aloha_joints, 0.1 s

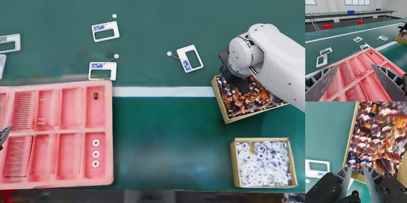R joints -28 -39 7 -85 166 -9 -74, 430 -251 57, 1 -1 -100, -90 -44 0, 23. L joints 12 41 25 -121 -61 -4 -27, 262 386 196, 75 -35 -56, -41 -91 1, 83. Camera 119 -15 831, 30 0 -95, 1 -100 0
[0.208, 0.721, 0.444, -2.114, -1.057, -0.066, -0.478, 1.00, -0.491, -0.685, 0.129, -1.478, 2.893, -0.155, -1.284, 0.27]

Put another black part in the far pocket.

[0.208, 0.721, 0.444, -2.114, -1.057, -0.066, -0.478, 1.00, -0.499, -0.686, 0.138, -1.475, 2.897, -0.150, -1.288, 0.00]
